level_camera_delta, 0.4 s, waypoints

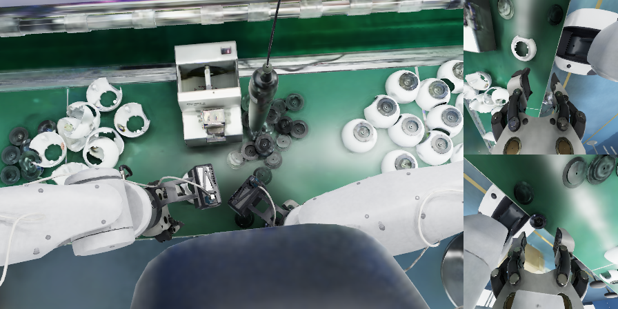R 100 848 41, -12 99 9, 65 1 76, 57. L -105 785 63, 27 96 8, 26 1 -97, 38. Camera 904, 0 98 21, 100 0 0

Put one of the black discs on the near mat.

R491507495501500499499 L512506498499502501499
